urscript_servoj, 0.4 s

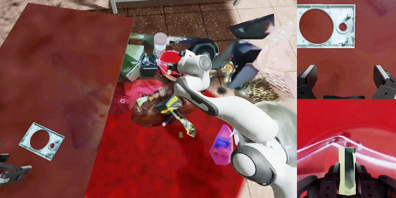R joints 0 78 26 -47 -20 151 -9, 867 -20 44, 44 28 -85, -25 -87 -42, 19. L joints 27 -13 12 -115 3 102 20, 377 565 418, -1 0 -100, -46 -89 1, 74. Camera 393 170 873, 32 -3 -95, -8 -100 0
servoj([0.0053, 1.3581, 0.4621, -0.8206, -0.3417, 2.6309, -0.1641]) # right
rq_move(199) # right
servoj([0.4632, -0.2274, 0.2112, -2.0125, 0.0476, 1.7860, 0.3532]) # left
rq_move(34) # left

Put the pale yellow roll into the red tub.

servoj([0.0108, 1.3687, 0.4591, -0.8042, -0.3412, 2.6284, -0.1684]) # right
rq_move(145) # right
rq_move(33) # left
